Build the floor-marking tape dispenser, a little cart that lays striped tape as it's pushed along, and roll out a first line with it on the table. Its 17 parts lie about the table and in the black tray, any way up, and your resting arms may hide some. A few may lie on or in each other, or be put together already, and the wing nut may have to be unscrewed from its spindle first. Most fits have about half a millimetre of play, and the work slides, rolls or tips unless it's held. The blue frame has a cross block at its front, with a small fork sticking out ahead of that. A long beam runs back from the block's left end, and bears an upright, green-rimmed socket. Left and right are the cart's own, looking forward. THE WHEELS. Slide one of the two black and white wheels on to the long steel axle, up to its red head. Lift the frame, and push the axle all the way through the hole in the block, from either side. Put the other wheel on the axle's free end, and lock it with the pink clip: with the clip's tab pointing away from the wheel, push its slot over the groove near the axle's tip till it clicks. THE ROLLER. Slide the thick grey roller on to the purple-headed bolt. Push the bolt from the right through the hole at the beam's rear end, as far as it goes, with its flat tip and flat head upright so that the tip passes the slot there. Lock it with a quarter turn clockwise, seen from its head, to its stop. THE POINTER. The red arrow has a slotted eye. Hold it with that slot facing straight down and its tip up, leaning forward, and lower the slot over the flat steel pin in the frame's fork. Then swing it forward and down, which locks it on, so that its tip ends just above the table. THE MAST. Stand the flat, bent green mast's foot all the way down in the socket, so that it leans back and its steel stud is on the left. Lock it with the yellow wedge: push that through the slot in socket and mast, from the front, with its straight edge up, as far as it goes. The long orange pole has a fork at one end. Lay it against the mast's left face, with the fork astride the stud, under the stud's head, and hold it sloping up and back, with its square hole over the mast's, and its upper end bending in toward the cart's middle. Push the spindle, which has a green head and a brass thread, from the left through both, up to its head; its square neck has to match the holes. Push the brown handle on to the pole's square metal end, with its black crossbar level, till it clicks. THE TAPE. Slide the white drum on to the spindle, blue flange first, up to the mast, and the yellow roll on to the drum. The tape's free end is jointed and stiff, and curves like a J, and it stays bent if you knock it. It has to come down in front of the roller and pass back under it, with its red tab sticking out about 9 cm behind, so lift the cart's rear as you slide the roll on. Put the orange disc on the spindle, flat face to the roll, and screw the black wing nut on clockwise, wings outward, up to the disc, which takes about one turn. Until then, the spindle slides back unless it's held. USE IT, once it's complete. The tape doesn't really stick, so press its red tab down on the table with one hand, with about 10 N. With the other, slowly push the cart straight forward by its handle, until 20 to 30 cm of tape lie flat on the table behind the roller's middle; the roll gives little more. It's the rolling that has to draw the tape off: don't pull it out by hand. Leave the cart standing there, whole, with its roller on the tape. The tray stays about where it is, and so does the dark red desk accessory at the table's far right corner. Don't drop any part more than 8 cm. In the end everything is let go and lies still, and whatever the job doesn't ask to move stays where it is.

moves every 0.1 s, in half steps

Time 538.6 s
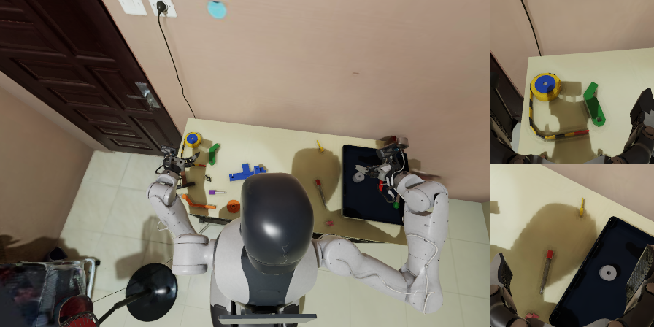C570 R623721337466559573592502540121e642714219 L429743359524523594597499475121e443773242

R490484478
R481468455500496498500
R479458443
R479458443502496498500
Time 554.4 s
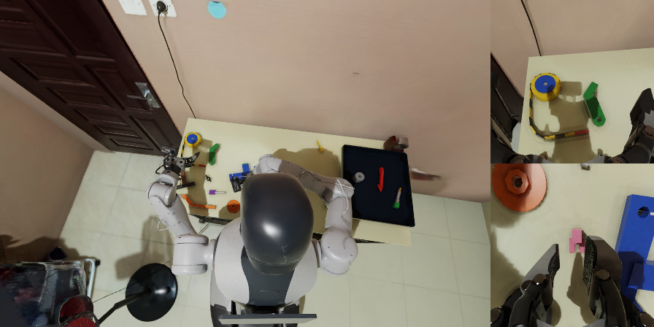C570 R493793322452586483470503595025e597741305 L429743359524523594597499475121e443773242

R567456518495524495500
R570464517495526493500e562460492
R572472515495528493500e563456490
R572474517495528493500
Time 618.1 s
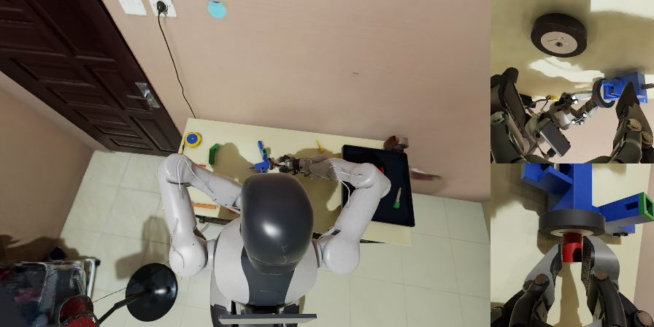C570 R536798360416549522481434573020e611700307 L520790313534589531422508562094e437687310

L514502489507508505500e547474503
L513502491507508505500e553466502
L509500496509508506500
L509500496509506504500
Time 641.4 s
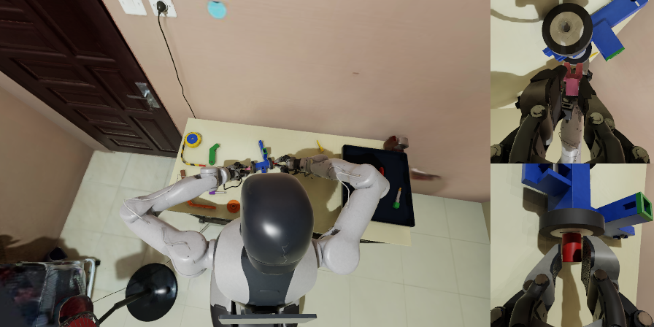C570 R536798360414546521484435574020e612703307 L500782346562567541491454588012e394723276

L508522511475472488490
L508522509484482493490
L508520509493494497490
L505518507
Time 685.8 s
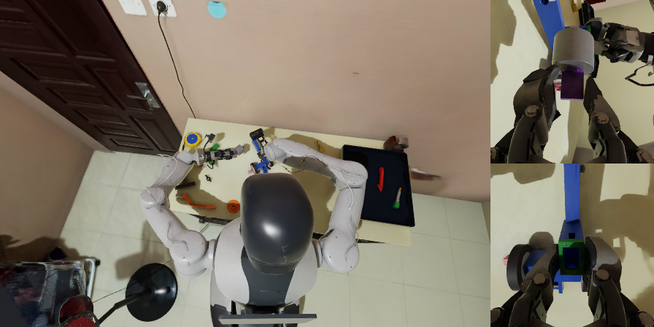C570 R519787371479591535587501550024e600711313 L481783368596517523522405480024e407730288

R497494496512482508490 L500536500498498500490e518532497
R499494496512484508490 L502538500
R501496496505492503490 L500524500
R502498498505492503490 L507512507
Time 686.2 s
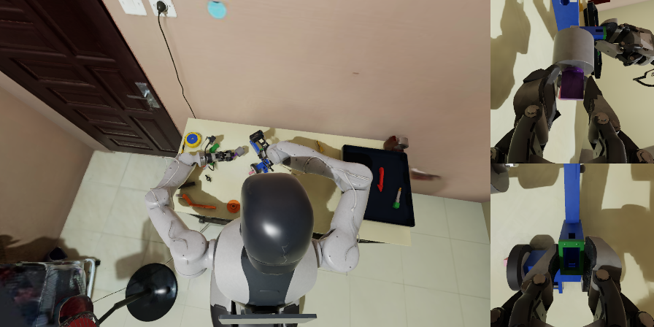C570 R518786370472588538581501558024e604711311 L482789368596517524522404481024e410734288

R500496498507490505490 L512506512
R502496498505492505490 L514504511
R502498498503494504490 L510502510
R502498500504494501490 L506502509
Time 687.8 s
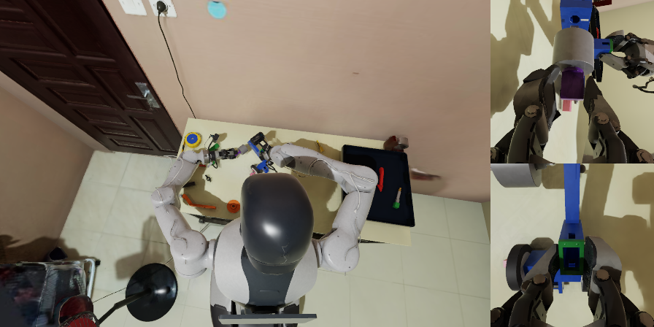C570 R518785369464584540576502565024e608712309 L486790371595518524522404481024e415737291

L510498510
L512498510
L512502510
L512502512
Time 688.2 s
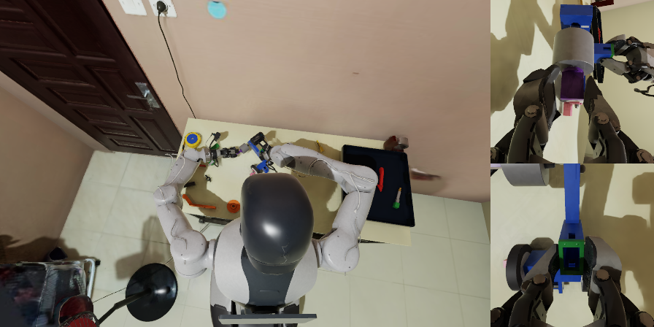C570 R518785369464584540576501565024e608712309 L488790374595519523524405481024e417737292

L510500508
L505498503
hold
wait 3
L505500505
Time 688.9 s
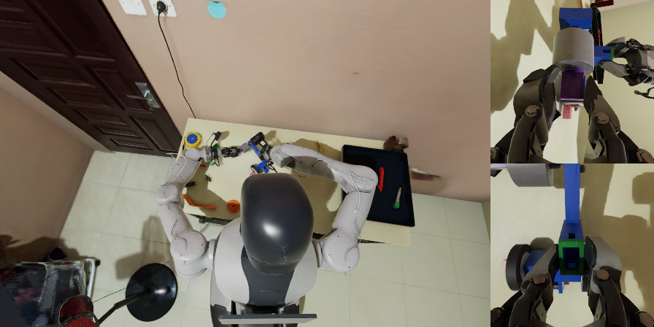C570 R518785369464584540576501565024e608712309 L489790374595519523524405481024e419738293

L510500508
L512500510
L512500510
L507500507
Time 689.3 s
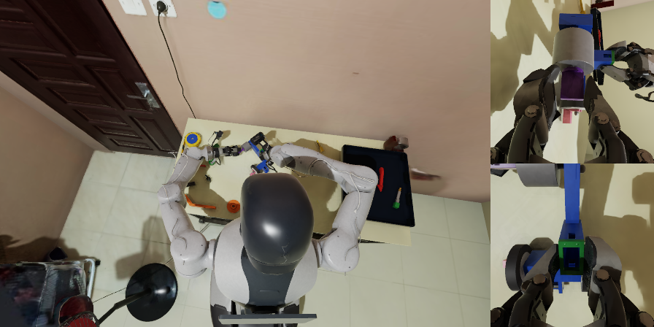C570 R518785370464584540576501565024e608712309 L491790376595519523524405481024e421738295

L505500503
hold
hold
L505500503
L507500507
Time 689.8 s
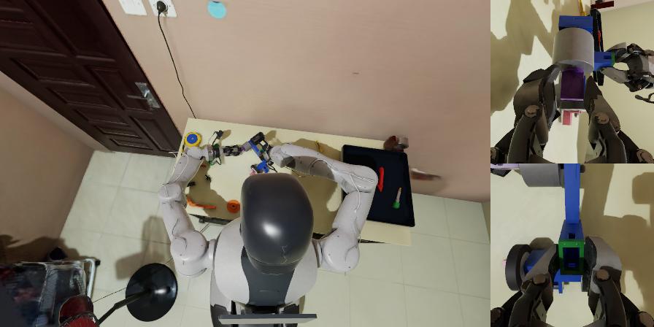C570 R518785370464584540576501565024e608712309 L491790376595519523524405481024e422738295

L510500508
L510500508
L505500505
hold
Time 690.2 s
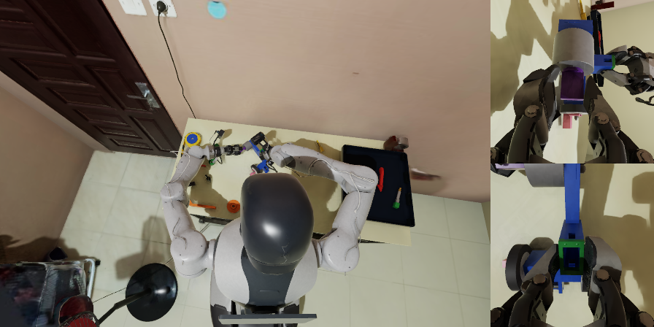C570 R518785370464584540576501565024e608712309 L492790377595519523524405481024e424738296

hold
hold
L502498502510500512490
L500498502523502522490
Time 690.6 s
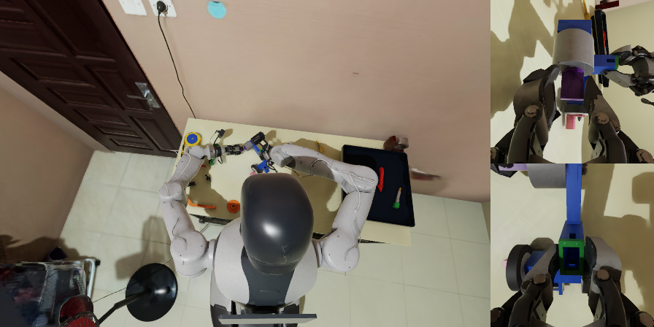C570 R518785370464584540576501565024e608712309 L493790378594523524529407475024e421737296

L498496498527502525490
L498496498529502523490
L498496498527502523490
L498496498527500525490
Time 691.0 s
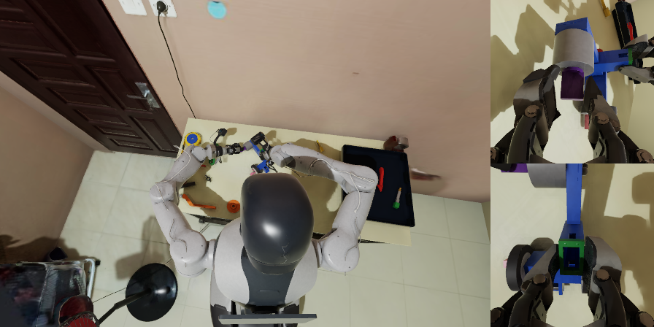C570 R518785370464584540576501565024e608712309 L493790378589534529544421457024e414731294

L498496498529500525490e466484482
L495498497529500523490e472490481
L496498499527500523490
L498498498527500523490
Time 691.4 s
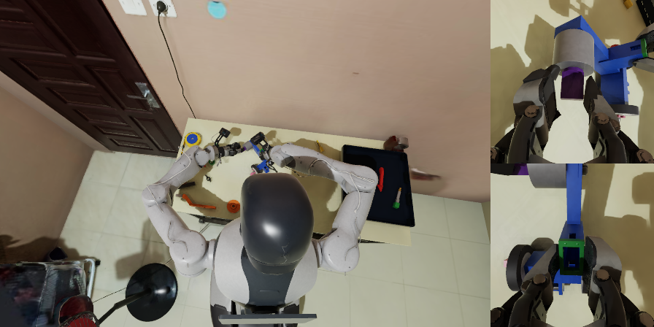C570 R518785370464584540576501565024e608712309 L493790377584542535555438444024e409728291

L498498498527500525490
L496498499527500525490
L496498499527502525490
L496500499529502525490
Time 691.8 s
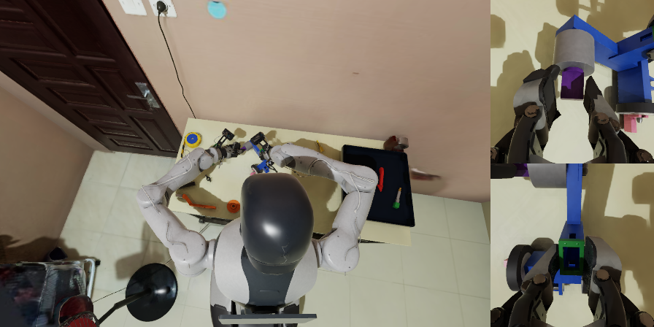C570 R518785370464584540576501565024e608712309 L493790377575549545564464432024e405725289

L496500499529500525490
L496500499527500523490
L496500499527500523490e490502488
L496500499527500525490e491504487
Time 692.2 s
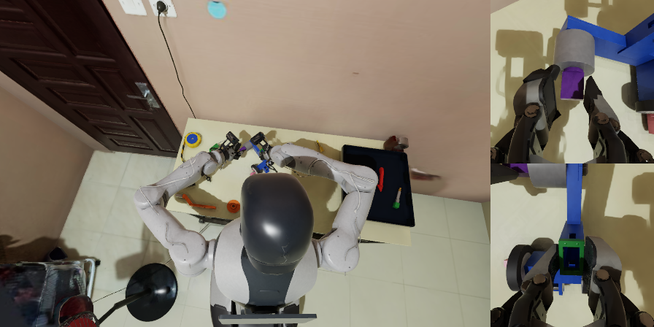C570 R518785370464584540576501565024e608712309 L493790377567551555567491427024e403724288

L496500499527500525490
L494500499527500525490
L494500499529500523490
L494500499529500523490
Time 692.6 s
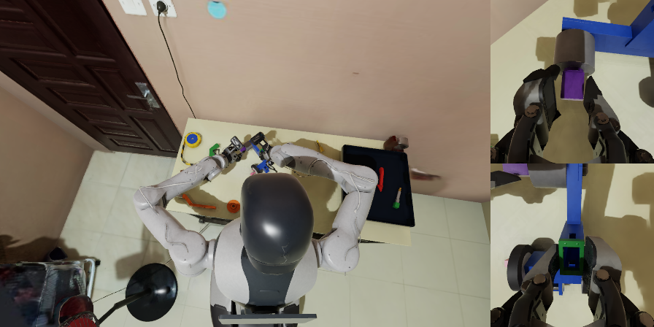C570 R518785370464584540576501565024e608712309 L494789377558549565566518427024e403724287

L496500499527500525490
L496500501527500525490
L494500499515500513490
L493500497
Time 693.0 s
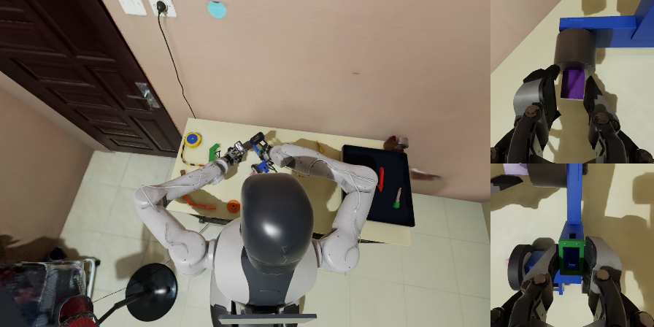C570 R517785369464584540575502566024e608712309 L493790376552547571563536431024e403724288

L491500496498498498490
L489500494495498497490
R503502504 L489500498
R505500505 L492498500
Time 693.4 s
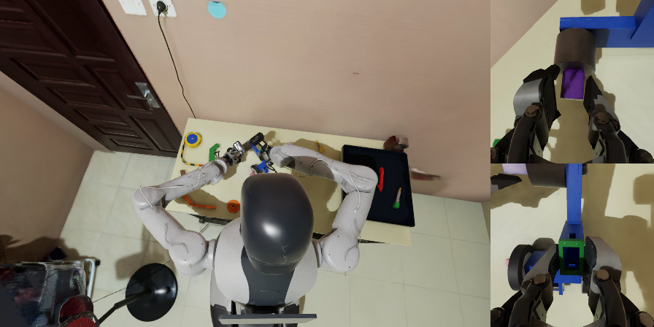C570 R517785369463584539575502566024e608712309 L492790376553547570563533430024e402723287

R505500505 L494500501
R505500505 L494500501
R505500505 L494500501
R505500505 L494500501
R505500505 L494500501
R505500505 L494500501
R505500505502500500514 L496500501
R505502503502500500506 L496500501
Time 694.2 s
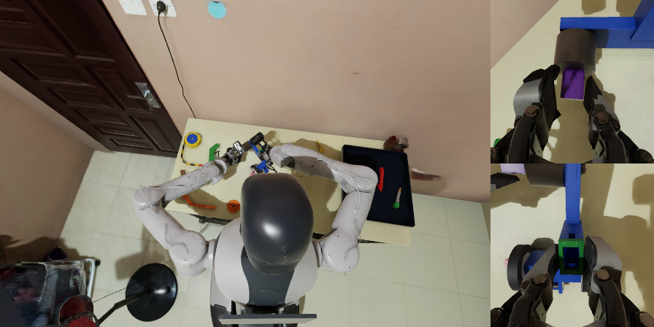C570 R517785369464584540575501566028e608712309 L492789376553547571563533430024e402723287

R503502504 L496502501
R498502498
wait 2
R500500498500500500507
R500500498500500500507
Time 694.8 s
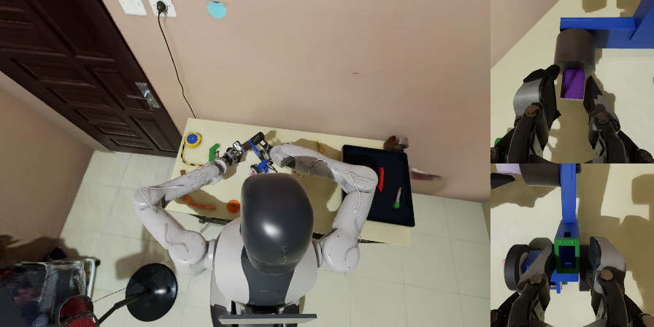C570 R518785370464584540576501565034e609712309 L492789376553547571564533430024e402723287

R508480486500498500505
R516458477
R534452475502502502500
R551460478504506501500
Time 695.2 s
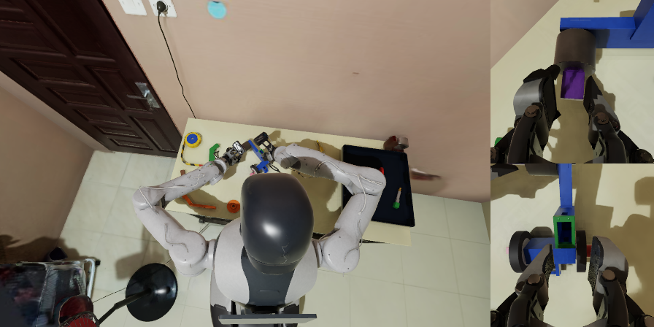C570 R523779366465584542576500564037e615709305 L491789376552547571564533430024e402723287

R565480479504508501500
R570494482504510501500
R572502484506512501500 L526506497496502499490
R572502484507512503500 L550512494491502498490
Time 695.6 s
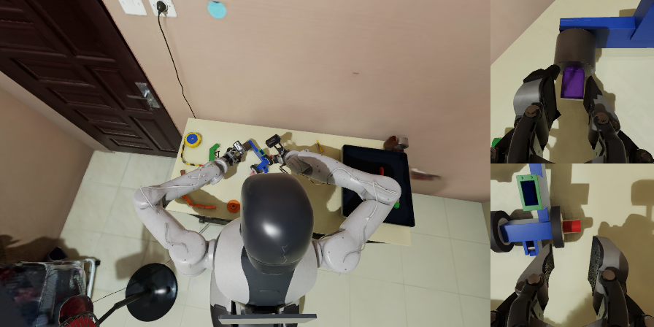C570 R537777364468582548581498558037e625708297 L494791376552549570564532430024e403724288

R572502482505510503500 L569510491491502494490
R572504484504510501500 L569510491492502491490
R572504484506512501500 L568508493492502491490
R572502482507512503500 L568508493492502491490
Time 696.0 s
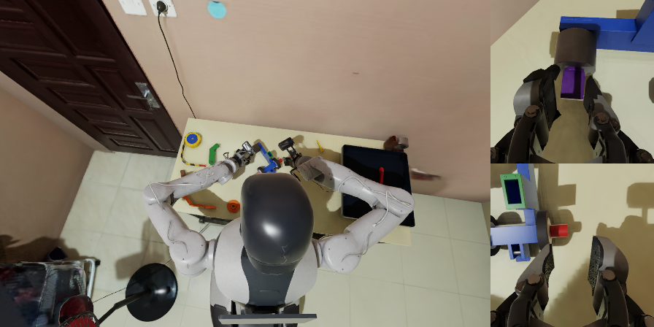C570 R552778361471579554586496551037e635709286 L506793374555551566564524427024e410728292

R572504482505512503500 L568508493495502493490e537532513
R572506482505510503500 L569508491493500493490e539534511
R570506482506510501500 L569508489492500491490
R572506480504512501500 L569508489492502491490
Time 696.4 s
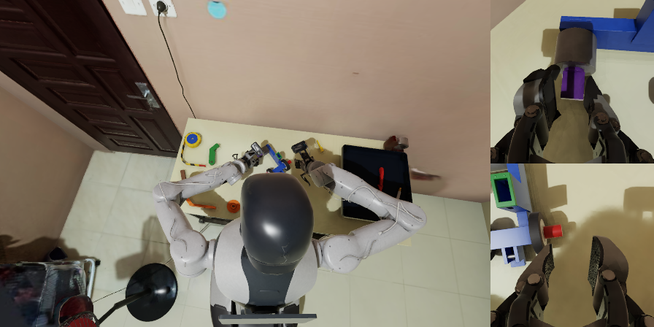C570 R565778359475576559589495545037e641710274 L517796372557552564565519426024e416733295

R570506481505512503500 L568506491495502493490
R572506482505512503500 L568502493497502494490
R572506480504512501500 L569500491497502494490
R572504482506512501500 L569500489497500494490
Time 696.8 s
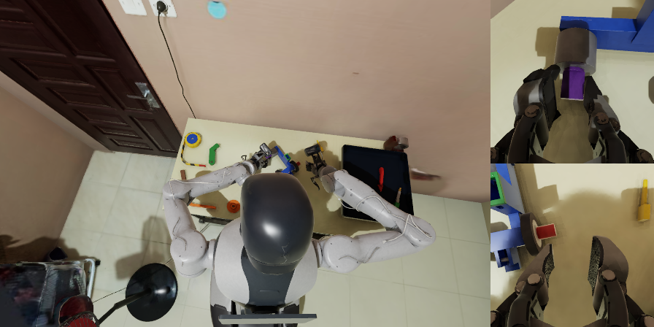C570 R582779357480573565593494536037e646710259 L531798371560552562565514425024e426737298

R570506482507512503500 L561506490492500491490
R572506480505512503500 L553514490486502489490
R572506480505512503500 L530508496492500491490e521524494
R572506482504512501500 L513498502e509516492
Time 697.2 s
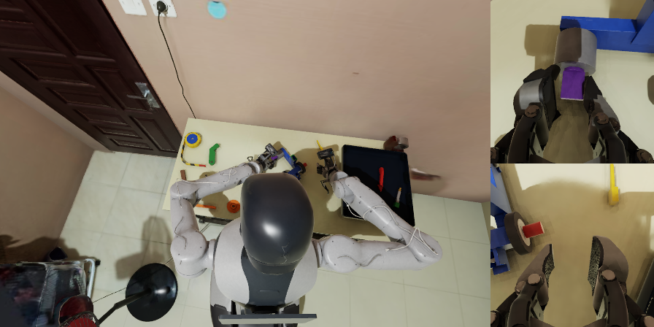C570 R594779354484570570596494528037e647710248 L539800369562552558566506425024e431740298

R572506482504512501500 L506498499
R572506484507512503500 L506496499
R572506484507512503500 L506496499
R574508482504512501500 L506496499
